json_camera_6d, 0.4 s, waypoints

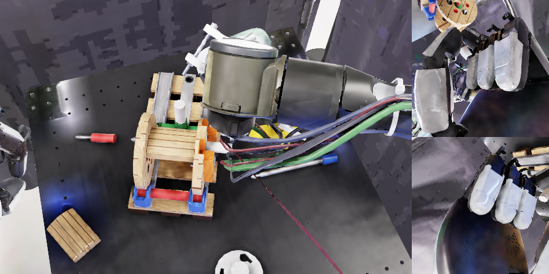R 41 -13 658, -22 67 71, -3 73 -69, 0, tips 34 82 66, 33 57 71, 25 75 6, 39 75 -6, 52 74 -22. L -214 48 564, 62 21 76, 5 -97 23, 0, tips 24 -80 64, 23 -53 66, 23 -72 9, 39 -70 -3, 56 -67 -12. Camera 698, 0 -49 -87
{"right": {"position": [0.041, -0.013, 0.658], "rotation": [0.976, 0.171, 0.138, -0.030, 0.726, -0.687], "gripper": 0.000, "thumb": [0.034, 0.082, 0.066], "index": [0.033, 0.057, 0.071], "middle": [0.025, 0.075, 0.006], "ring": [0.039, 0.075, -0.006], "little": [0.052, 0.074, -0.022]}, "left": {"position": [-0.214, 0.048, 0.564], "rotation": [-0.787, 0.108, 0.607, 0.048, -0.971, 0.235], "gripper": 0.000, "thumb": [0.024, -0.080, 0.064], "index": [0.023, -0.053, 0.066], "middle": [0.023, -0.072, 0.009], "ring": [0.039, -0.070, -0.003], "little": [0.056, -0.067, -0.012]}}

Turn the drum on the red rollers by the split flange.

{"right": {"position": [0.012, -0.032, 0.669], "rotation": [0.958, 0.115, 0.264, 0.097, 0.734, -0.672], "gripper": 0.000, "thumb": [0.034, 0.082, 0.066], "index": [0.033, 0.057, 0.071], "middle": [0.025, 0.075, 0.006], "ring": [0.039, 0.075, -0.006], "little": [0.052, 0.074, -0.022]}, "left": {"position": [-0.214, 0.048, 0.564], "rotation": [-0.785, 0.110, 0.609, 0.044, -0.972, 0.232], "gripper": 0.000, "thumb": [0.024, -0.080, 0.063], "index": [0.023, -0.053, 0.066], "middle": [0.023, -0.072, 0.009], "ring": [0.039, -0.070, -0.003], "little": [0.056, -0.067, -0.012]}}
